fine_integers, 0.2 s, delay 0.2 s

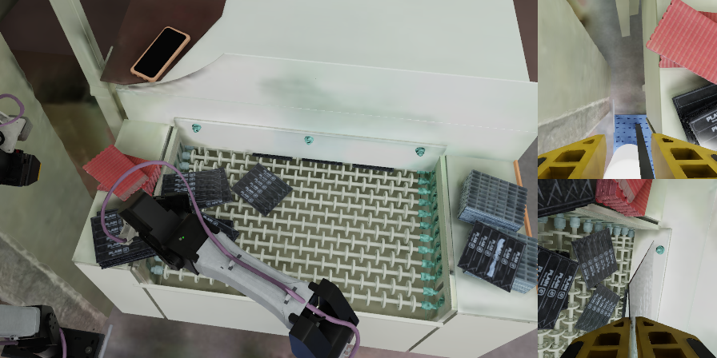R 267 55 372, 72 27 -64, 62 16 77, 2. L 273 361 418, 44 1 -90, 0 -100 -1, 29. Camera -147 -201 1213, 51 8 -86, 15 -99 0
26659,5544,37156,14862,19971,9877,248,27328,36067,41770,-30489,-24,-7147,2897

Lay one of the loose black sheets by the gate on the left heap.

21057,17692,35432,13145,21543,10957,0,27323,36067,41786,-30477,-33,-7170,2964
